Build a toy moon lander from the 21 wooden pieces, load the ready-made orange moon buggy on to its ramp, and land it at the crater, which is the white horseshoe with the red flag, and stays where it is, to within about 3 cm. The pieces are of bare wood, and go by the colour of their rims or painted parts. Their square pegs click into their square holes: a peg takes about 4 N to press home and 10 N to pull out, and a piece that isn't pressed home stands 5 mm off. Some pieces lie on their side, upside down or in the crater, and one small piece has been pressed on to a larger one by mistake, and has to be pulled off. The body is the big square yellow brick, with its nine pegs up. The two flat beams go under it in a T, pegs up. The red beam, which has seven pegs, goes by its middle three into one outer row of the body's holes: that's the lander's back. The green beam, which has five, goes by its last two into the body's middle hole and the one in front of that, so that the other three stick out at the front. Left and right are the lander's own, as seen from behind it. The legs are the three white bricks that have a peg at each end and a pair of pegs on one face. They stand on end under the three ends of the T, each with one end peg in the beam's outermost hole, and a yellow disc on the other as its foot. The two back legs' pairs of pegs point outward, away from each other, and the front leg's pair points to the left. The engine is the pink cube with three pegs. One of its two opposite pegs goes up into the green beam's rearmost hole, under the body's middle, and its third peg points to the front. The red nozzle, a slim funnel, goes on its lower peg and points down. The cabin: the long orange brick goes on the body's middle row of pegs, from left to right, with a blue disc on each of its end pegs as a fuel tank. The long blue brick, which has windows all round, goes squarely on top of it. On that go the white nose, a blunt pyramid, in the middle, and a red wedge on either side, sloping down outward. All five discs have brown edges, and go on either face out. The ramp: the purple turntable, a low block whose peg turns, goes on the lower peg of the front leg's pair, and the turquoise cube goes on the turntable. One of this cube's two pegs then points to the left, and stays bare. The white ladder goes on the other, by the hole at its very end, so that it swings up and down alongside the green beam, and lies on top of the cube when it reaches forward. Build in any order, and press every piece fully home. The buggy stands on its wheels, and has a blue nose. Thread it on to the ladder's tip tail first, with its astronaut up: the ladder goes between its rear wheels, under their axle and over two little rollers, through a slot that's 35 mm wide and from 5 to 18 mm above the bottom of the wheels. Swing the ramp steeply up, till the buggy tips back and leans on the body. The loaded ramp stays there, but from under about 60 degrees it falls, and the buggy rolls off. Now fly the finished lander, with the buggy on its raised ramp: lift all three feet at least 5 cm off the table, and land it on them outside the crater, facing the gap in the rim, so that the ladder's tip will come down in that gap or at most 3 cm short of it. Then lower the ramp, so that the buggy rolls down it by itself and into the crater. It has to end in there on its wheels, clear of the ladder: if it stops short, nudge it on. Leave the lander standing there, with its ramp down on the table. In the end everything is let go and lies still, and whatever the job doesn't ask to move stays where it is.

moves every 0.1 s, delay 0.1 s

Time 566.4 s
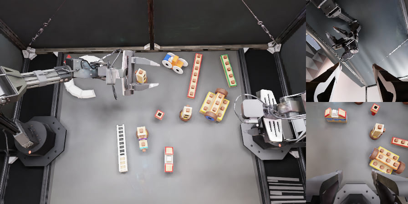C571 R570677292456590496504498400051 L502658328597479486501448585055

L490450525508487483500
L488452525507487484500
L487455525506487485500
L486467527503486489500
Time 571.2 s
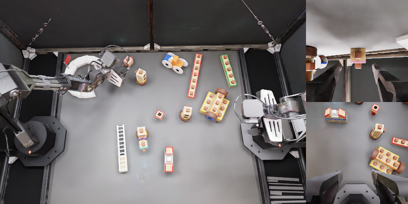C571 R570677292456590496504498400051 L464719370552550569420499561055

L500502506
L501502506
L501501507
L501501507
L501502506
L501502506
L499503506
L500502506
L500502506
L499502506
L500502506
L500502505
L499503505
L500502506
L500503505
L500501506
L501502506
L500503506
L500503505
L499503505
L501501506
L500502506
L500503505
L500502506
L500503506
L499503506
L499502506
L501501506
L500503505
L499502506
L500503505
L500502505
L500502505
L499503505
L500502505
L499503505
L503507510
L507510515
L509511519499498500500
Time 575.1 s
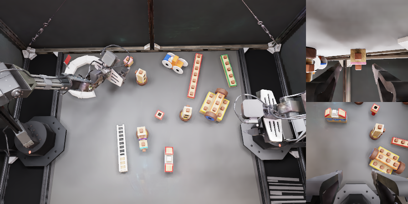C571 R570677292456590496504498400051 L465720370552550569420499561055

L508511518
L505510515
L503507511
L502506511
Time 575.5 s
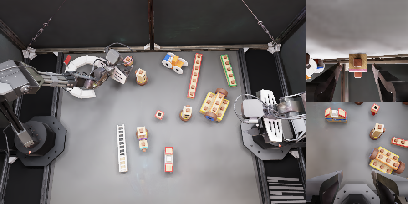C571 R570677292456590496504498400051 L468723374551551569420499560055

L503506511499498500500
L503507512
L504506512
L503507511
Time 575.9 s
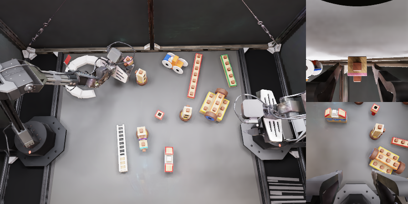C571 R570677292456590496504498400051 L469724376550551569419500559055

L502506510
L501504508
L500502506
L500501506
